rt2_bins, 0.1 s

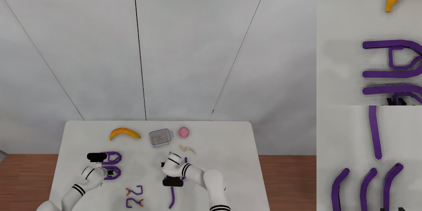R 425 -98 52, 24 0 -97, 4 100 1, 27. L 399 250 16, 28 -1 -96, 0 -100 1, 15. Camera 67 -22 1351, 50 -1 -87, -1 -100 1

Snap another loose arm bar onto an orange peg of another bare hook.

0 128 128 128 128 128 128 152 128 128 128 128 128 128 196
